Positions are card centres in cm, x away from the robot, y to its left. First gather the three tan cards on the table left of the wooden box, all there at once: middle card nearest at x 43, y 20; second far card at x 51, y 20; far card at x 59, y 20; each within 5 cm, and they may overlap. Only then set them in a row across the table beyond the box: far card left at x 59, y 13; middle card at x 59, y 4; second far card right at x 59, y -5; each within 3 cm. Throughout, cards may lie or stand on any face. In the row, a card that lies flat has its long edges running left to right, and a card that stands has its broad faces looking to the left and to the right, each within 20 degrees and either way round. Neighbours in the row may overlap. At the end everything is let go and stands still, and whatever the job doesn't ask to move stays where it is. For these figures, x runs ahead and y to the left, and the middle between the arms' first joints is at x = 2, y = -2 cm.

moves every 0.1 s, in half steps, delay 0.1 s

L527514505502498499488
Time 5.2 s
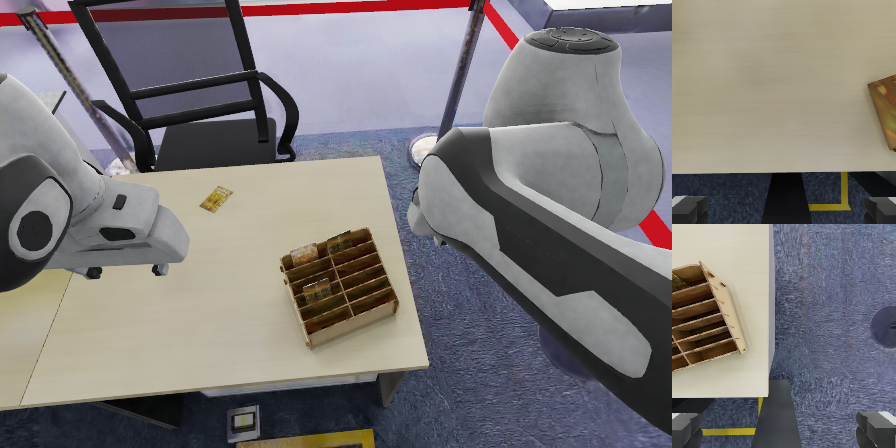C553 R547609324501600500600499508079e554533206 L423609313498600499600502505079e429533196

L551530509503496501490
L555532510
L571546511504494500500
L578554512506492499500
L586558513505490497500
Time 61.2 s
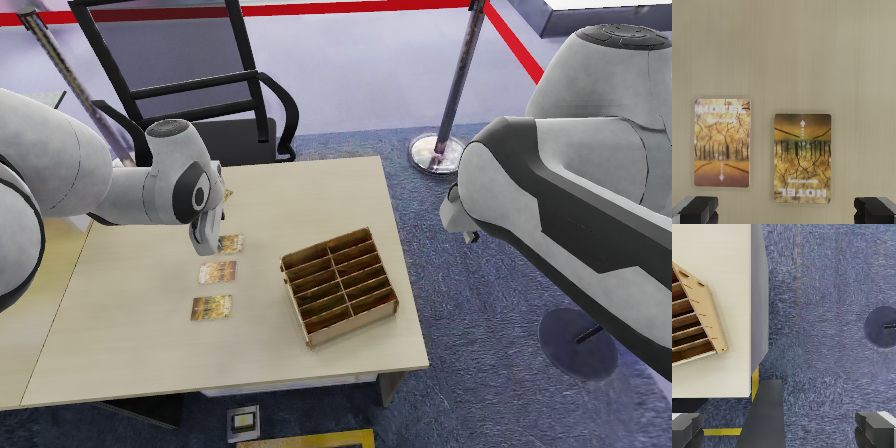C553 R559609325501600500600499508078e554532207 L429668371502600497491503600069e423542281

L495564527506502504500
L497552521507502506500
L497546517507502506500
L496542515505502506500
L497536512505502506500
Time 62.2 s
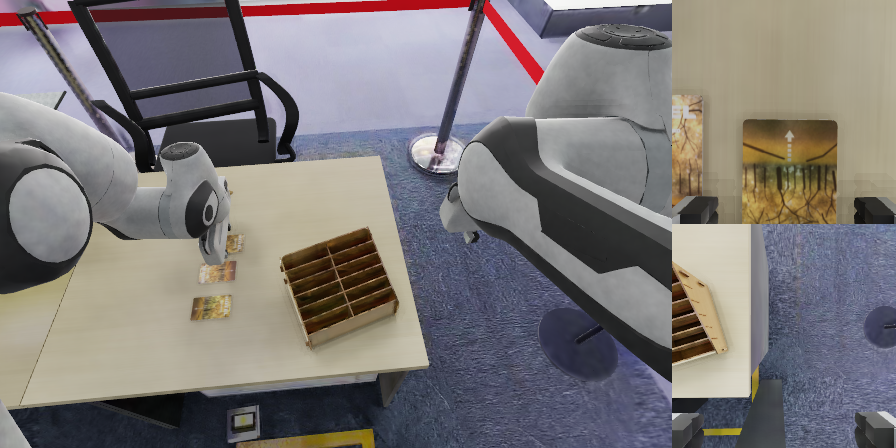C553 R559609325501600500600499508078e554532207 L429681373503600497491503600069e422550290

L498522510505502506500
L496516511507502506500
L496512511508502507500
L498510510508502507500
L497508508505502506500
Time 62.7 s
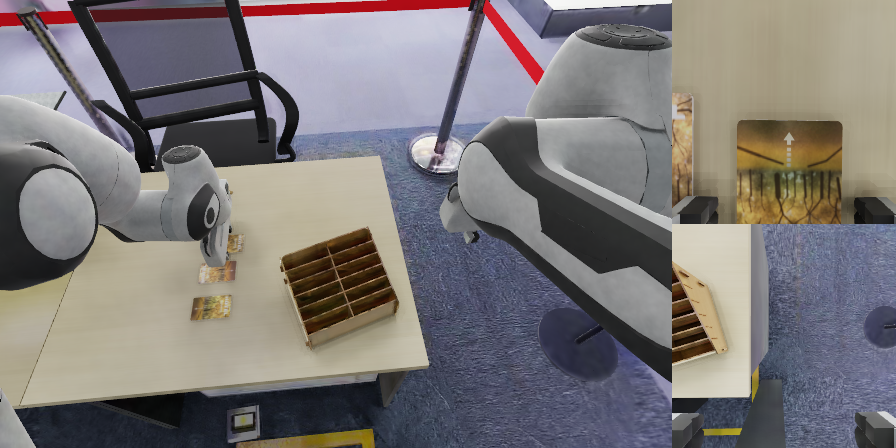C553 R559609325501600500600499508078e554532207 L429683373503600497492503600069e422551291

L497508508505500506500
L498508505504500505500
L500506504
L501504502
hold
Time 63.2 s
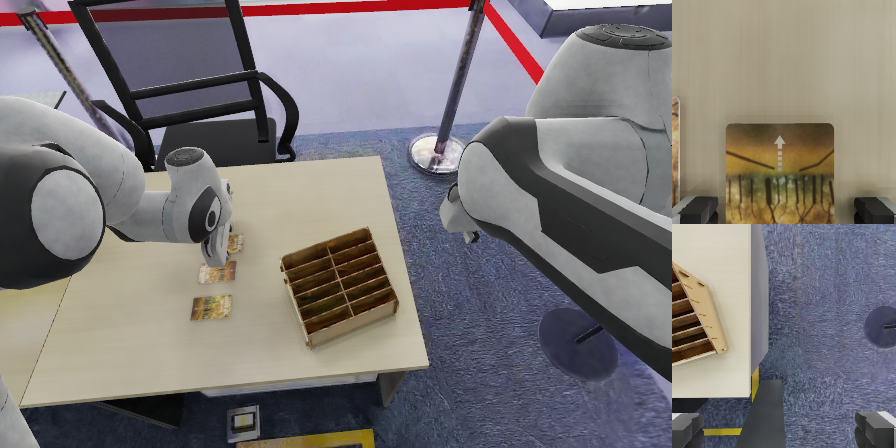C553 R559609325501600500600499508078e554532207 L428684374500600499493501600069e423551292

hold
hold
hold
L499502498500500500495
L499502498500500500495
L499502498500500500495
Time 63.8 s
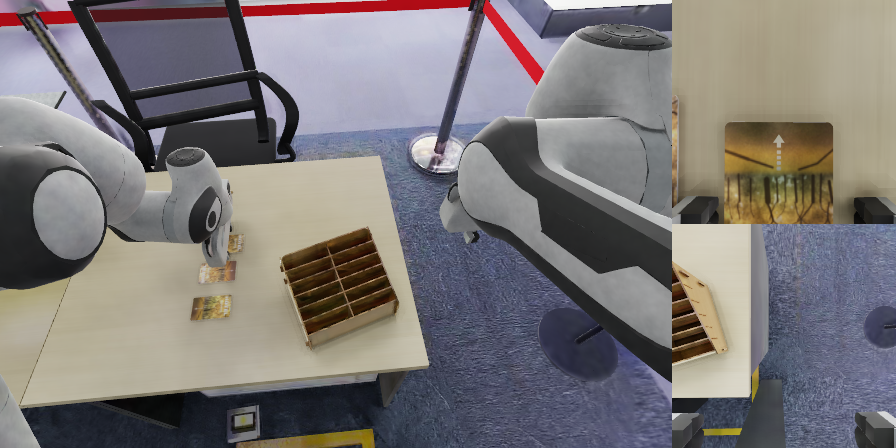C553 R559609325501600500600499508078e554532207 L428684374500600500492500600061e423551292

L500496496500500500493
L500496496500500500495
L500496496500500500493
L500498496500500500493
L500498496500500500495
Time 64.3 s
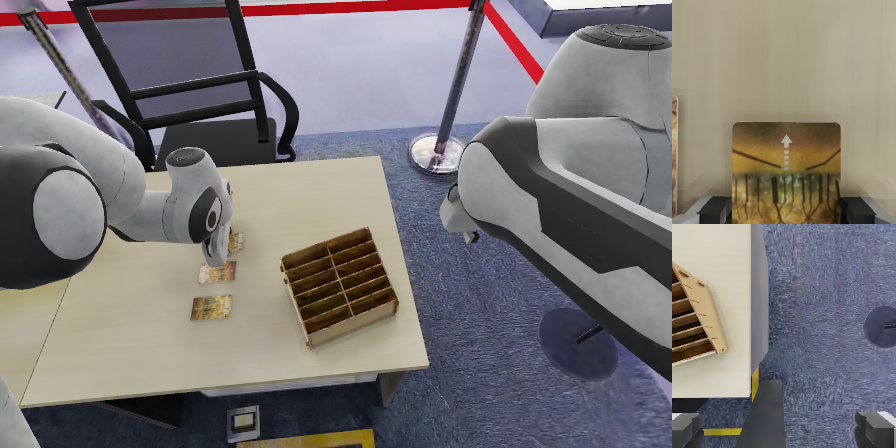C553 R559609325501600500600499508078e554532207 L428684374500600500492500600053e423551292

L500498496500500500493
L500498496500500500495
L500498496500500500495
L500498496498500501506
L500498496
L500498496
L500498496
L500498496
L500498496
L500498496
L500498496
L500498496
L500498496
L500498496
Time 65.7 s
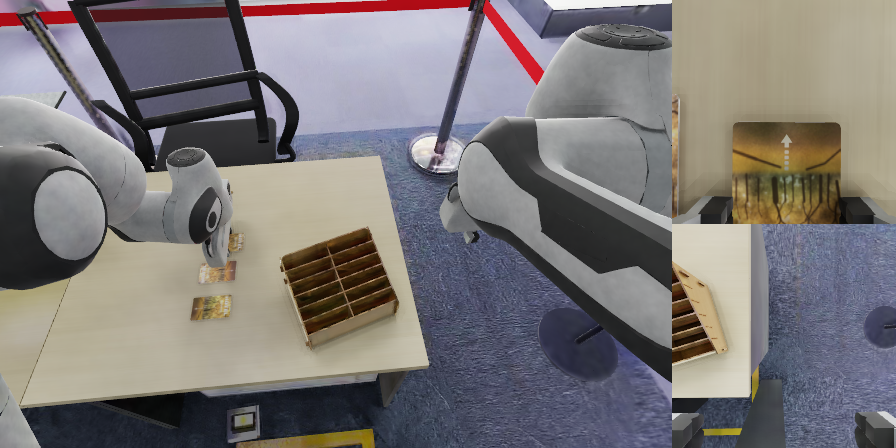C553 R559609325501600500600499508078e554532207 L428684374500600500492500600053e423551292

hold
hold
hold
hold
L511468504
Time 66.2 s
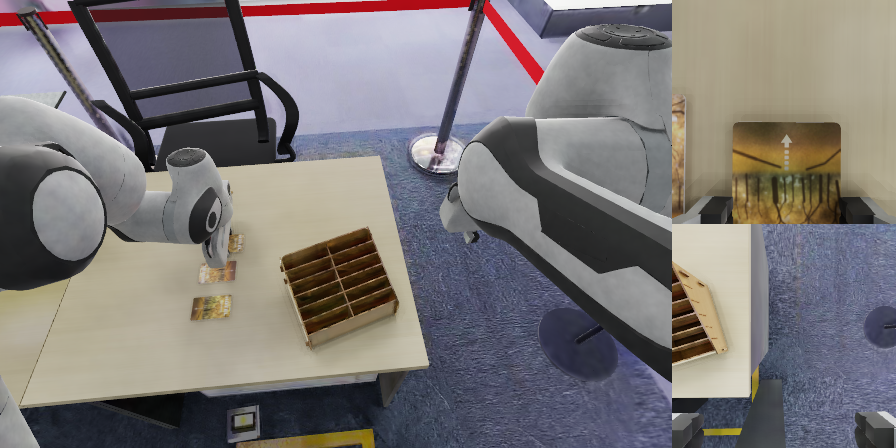C553 R559609325501600500600499508078e554532207 L428683374500600499492501600053e423551292

L520440506
L540446510
L552460513
L556482511
L552498511
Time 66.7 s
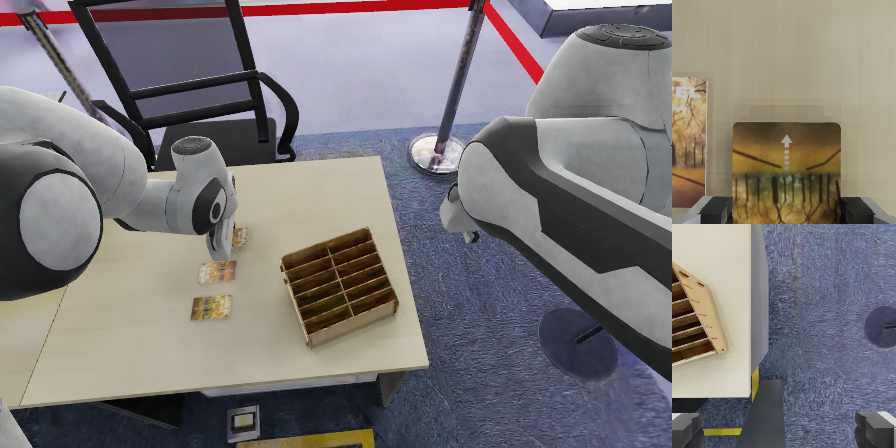C553 R559609325501600500600499508078e554532207 L434677374499600499492501600053e426548289

L539504513
L526512514
L516516515
L509522515
L510526517
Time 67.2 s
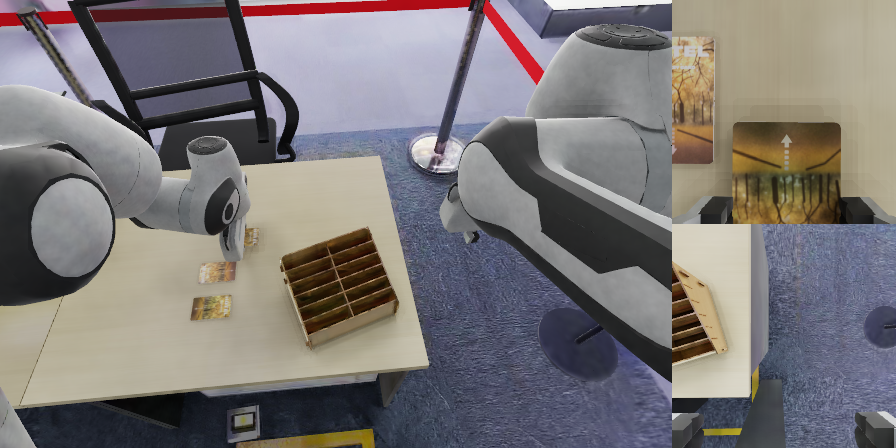C553 R559609325501600500600499508078e554532207 L439677373499600498492502600053e428548289

L511528519
L513528523
L510522526505500497500
L509516529507500497500
L505512531507500497500
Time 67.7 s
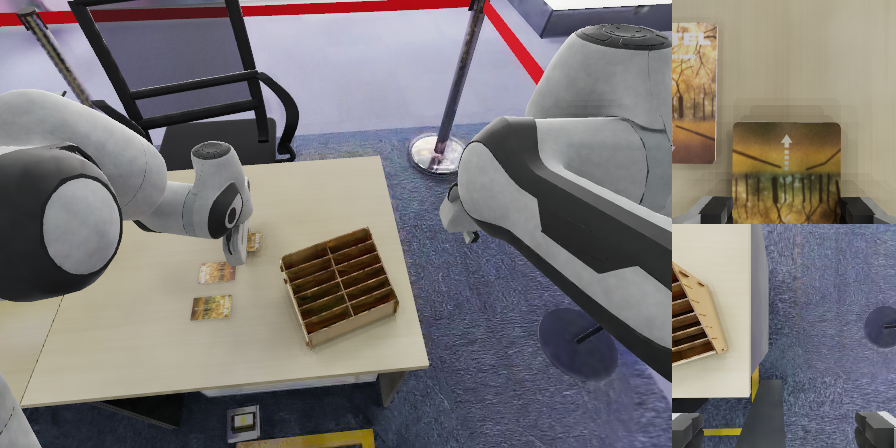C553 R559609325501600500600499508078e554532207 L440680372499600496492503600053e428549290

L505510529507500497500
L505510529507500497500
L505510529507500497500
L505510524505500497514
L503510516504500498514
